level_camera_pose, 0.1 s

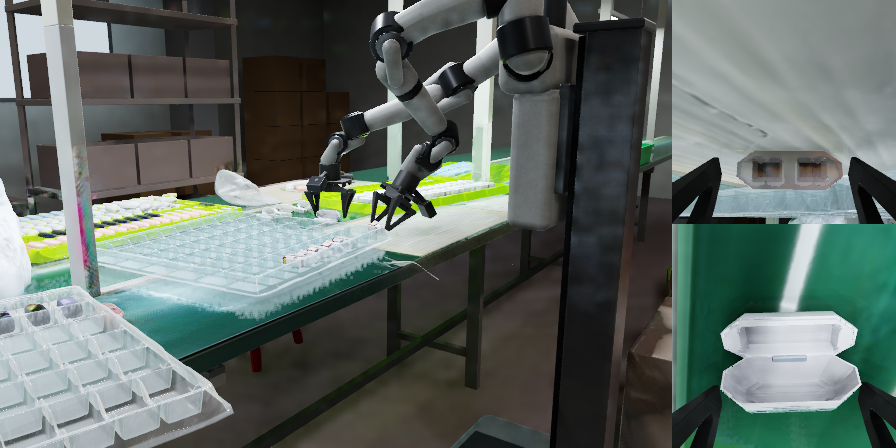R -18 294 1570, 0 100 0, -92 0 38, 79. L 107 285 1391, -52 83 -21, 38 0 -93, 75. Camera 304, 0 20 98, 100 1 0
R496573643500600500408500538079 L527571598448583479538500407075

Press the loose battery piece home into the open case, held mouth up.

R495573642499600500407499538080 L526572597448582479538500407034
